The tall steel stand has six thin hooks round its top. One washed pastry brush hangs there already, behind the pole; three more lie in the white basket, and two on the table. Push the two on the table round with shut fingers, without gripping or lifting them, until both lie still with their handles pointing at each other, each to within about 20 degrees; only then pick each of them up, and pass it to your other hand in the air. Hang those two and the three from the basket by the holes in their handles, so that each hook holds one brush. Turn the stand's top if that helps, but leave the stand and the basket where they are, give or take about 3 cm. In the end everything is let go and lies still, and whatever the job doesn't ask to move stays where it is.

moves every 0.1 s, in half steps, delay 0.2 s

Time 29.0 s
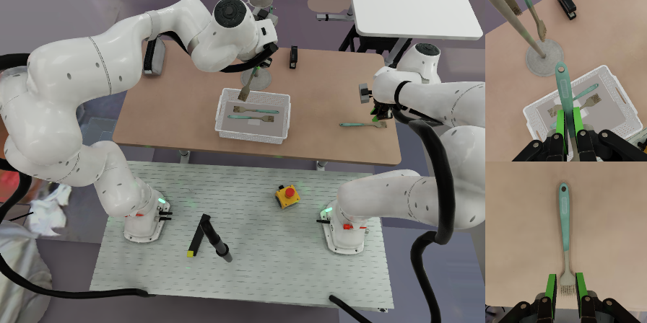C566 R641731402501600500500500600028e622613296 L515673420522584549591500459012e402610321

L483438535549480482490
L485446537543486487490
L489454539539488489490
L497476544525492492490
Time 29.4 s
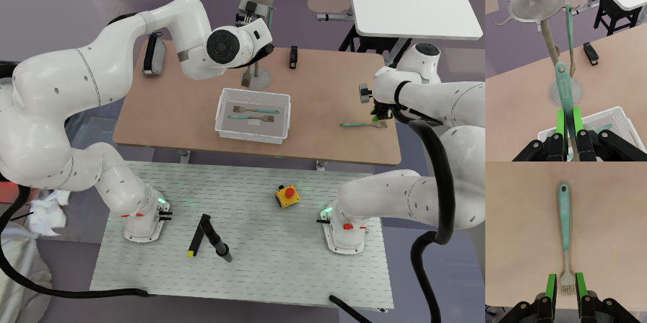C566 R641731402501600500500500600028e622613296 L512661427522561576596500472012e399610316

L505492544514496495490
L511506541
L511500539
L508502524
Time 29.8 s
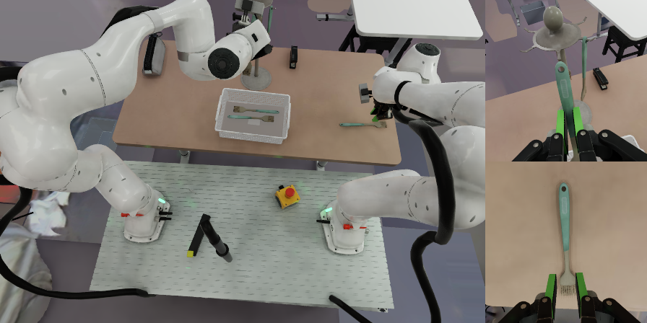C566 R641731402501600500500500600028e622613296 L512659436521551584597500475012e402610316

L503500516
L501498508
L500496506
L502496504
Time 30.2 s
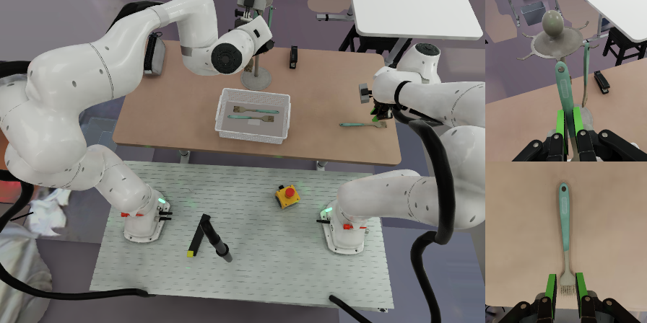C566 R641731402501600500500500600028e622613296 L513660439521551584597500475012e404610318

L502498504
L500498504
L500498504
L500498504
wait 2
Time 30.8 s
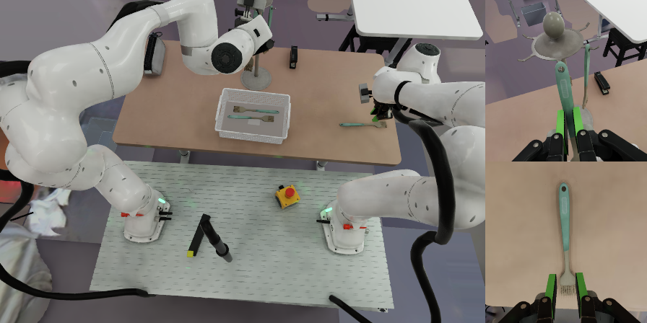C566 R641731402501600500500500600028e622613296 L513659439521550584597500475012e405610319

hold
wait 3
R500518500
R500534502 L498502502
R500562504 L498508504
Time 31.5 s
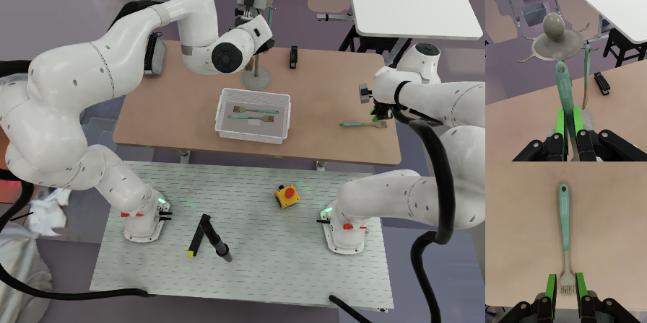C566 R641731402501600500500500600028e622612298 L513659439521550584597500475012e405610319

R500576506 L498512506
R498560504 L498514506
R498534504 L496510506
R498508502 L496506504
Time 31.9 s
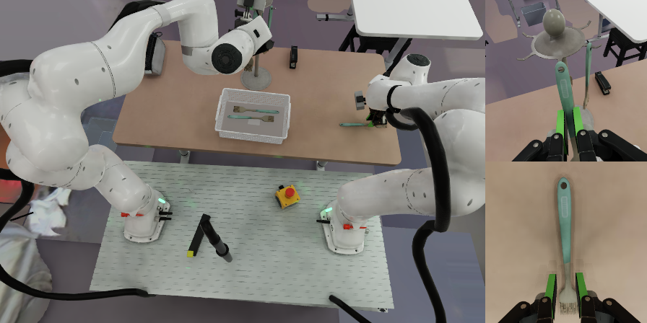C566 R641745402501600499500501600028e621612306 L512661440521550584597500475012e405610319

R500506500 L498504502
R498506500
R498504500
hold
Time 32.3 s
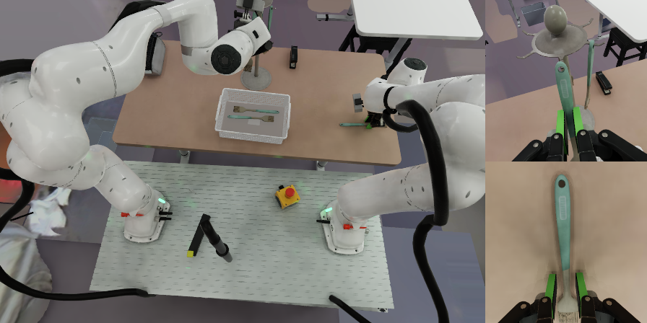C566 R641746402501600500500500600028e620612309 L512662441521550584597500475012e405610320

hold
hold
hold
hold
L502502502
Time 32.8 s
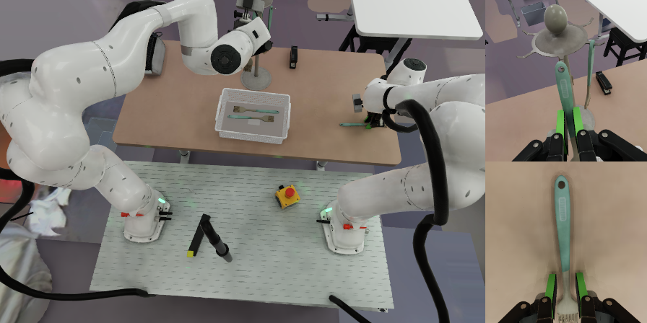C566 R641746402501600500500500600028e620612309 L512662441521550584597500475012e406610320

L502502502
L502504506
L503504508
L503506512
L505508512
L505506512504500500490
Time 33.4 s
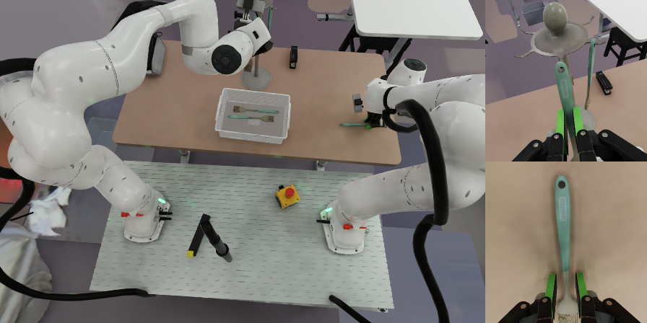C566 R641746402501600500500500600028e620612309 L512664442521550584597500475012e406610321

L505506512
L505504512512500497490
L503504514518500495490
L503506512520500495490
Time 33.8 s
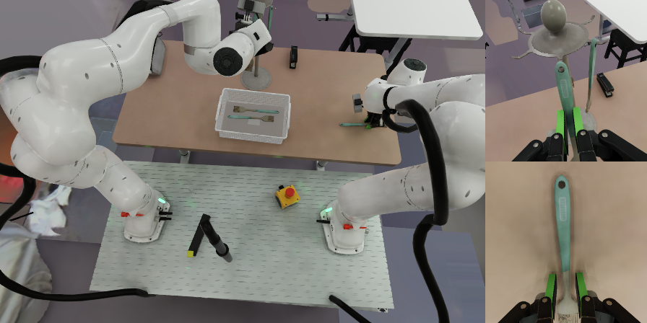C566 R641746402501600500500500600028e620612309 L513665444521547586597500476012e408610322

L505506512518500497490
L503502510516500497490
L503502508514500495490
L500502506508500497490
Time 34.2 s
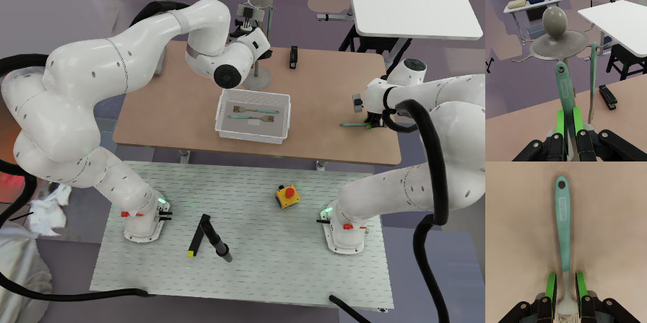C566 R641746402501600500500500600028e620612309 L514666447523535591597501475013e410611324

L498500504506498500490
hold
hold
hold
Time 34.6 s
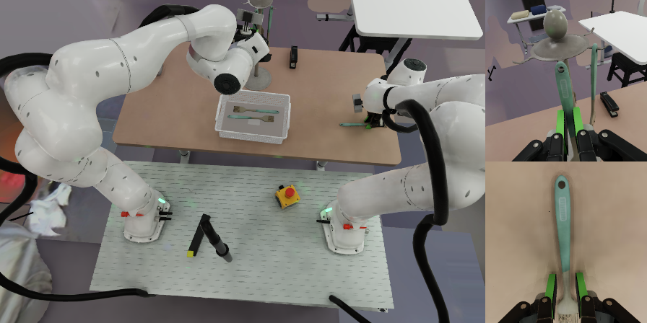C566 R641746402501600500500500600028e620612309 L514666448523530592597500475013e410611324

hold
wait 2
R500500500500500502473 L500500498498500500515
R500500500500500502473 L500498496498500500515
R500500500500500500475 L494492472480500505515
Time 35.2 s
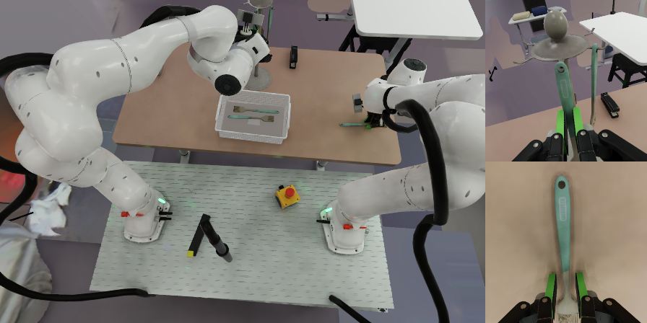C566 R641746402500600500500500600025e620612309 L514666448523531592597500476013e410611323

R500500500500500500485 L486486451465500509506
R500474500500500500491 L482482447455502511500
R500474500500500500491 L488492467471504508500
R500454498500500500491 L496504470465506511500
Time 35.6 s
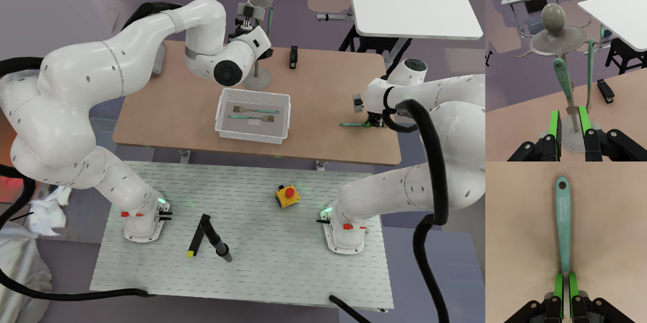C566 R641745402500600500500500600009e620612307 L512663440521549585597500475027e407610321

R470444502499500512491 L498504474455508515500
R438422508500500524491 L494496476443514518500
R399424513499500542491 L495494486449518516500
R381442517500502550491 L501504490455520515500
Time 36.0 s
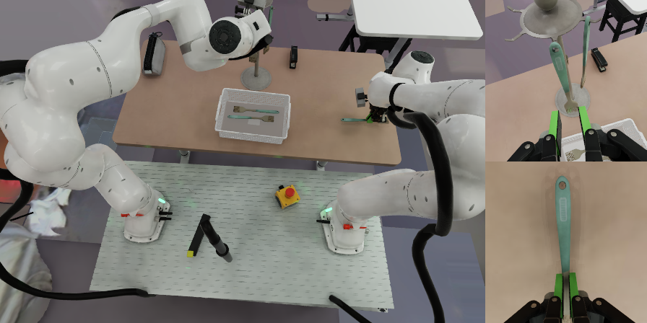C566 R635733403492600501501499600009e623612301 L510663434520574565595501470027e404610320

R369450522500502554491 L503502488469530512500
R371444521500502552491 L503496488478538508500
R373440517500500554491 L495498486490546503500
R375442519502500554491 L495500484496552500500
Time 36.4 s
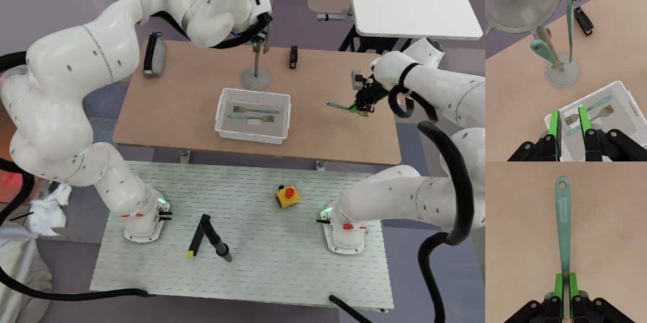C566 R609721407457590501503500600009e628614297 L510664432523588541587501450027e405610325

R375444521502502552491 L499500482500554498500
R373442521502502552491 L497502484500554498500
R373440521502502552491 L499500488502552494500
R375440523502502554491 L499498488503550488500
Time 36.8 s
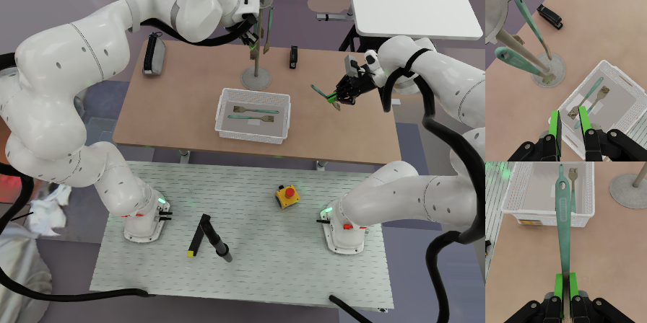C566 R582709411426568503504500600009e633615301 L509664429535589528561501421027e402610324

R375442521504502552491 L497500488506544475500
R375444523504502552491 L497500488508540467500
R375444525504502552491 L497502488509536461500
R376444527504502552491 L499500488509534459500
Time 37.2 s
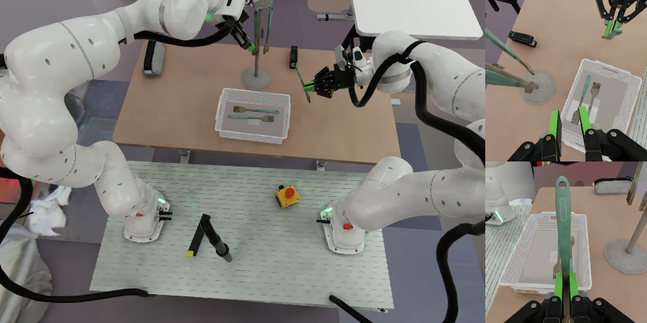C566 R556697414406535505505500600009e634615309 L509663427556581517531499405027e395611325

R378444527504502552491 L501498490509532455500
R375442525504502554491 L501498490507528453500
R389450524503504548491 L499496492504522452500
R399456523505504542491 L499496490504520450500
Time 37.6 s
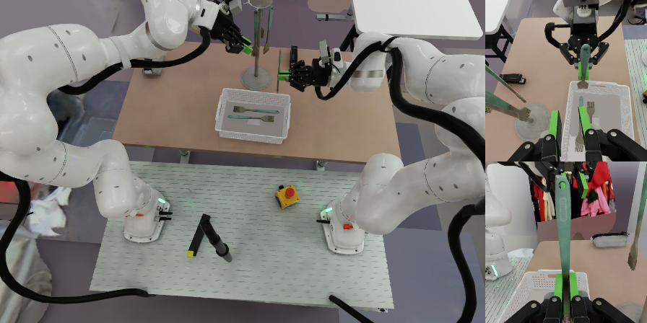C566 R530684418400497506506501600009e622614322 L509663424580560505508498400027e385613327

R433468517504502528491 L499498492503516456500
R461480513503502518492 L498500494501514464500
R491488509501502508491 L500496498500508476500
R500490504 L500496500499504484500
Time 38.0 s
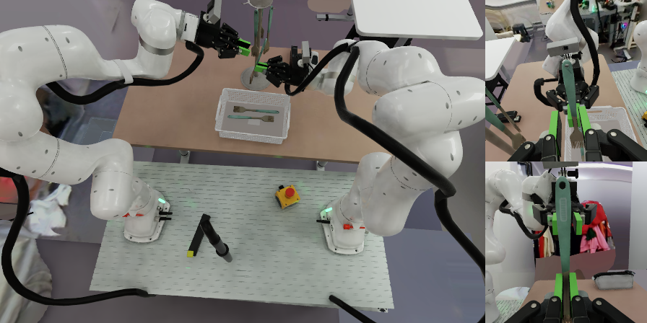C566 R514678421403476507507500600009e599614329 L509663422595532495495500400027e377616334

L502498498500502494500
hold
hold
hold
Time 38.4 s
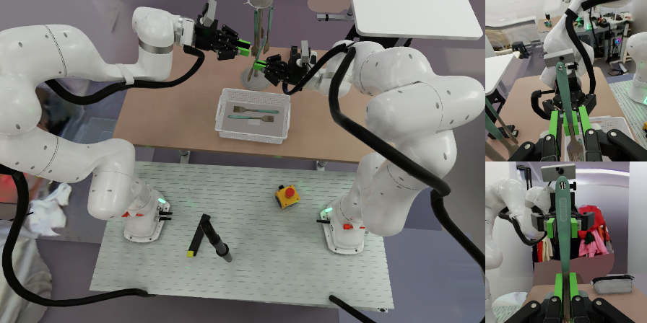C566 R514677422404475507507500600009e597614329 L509662422596526493492500400027e375617337

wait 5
L508504501
L516508501
L530516504502500500500
L540520505
L538516503
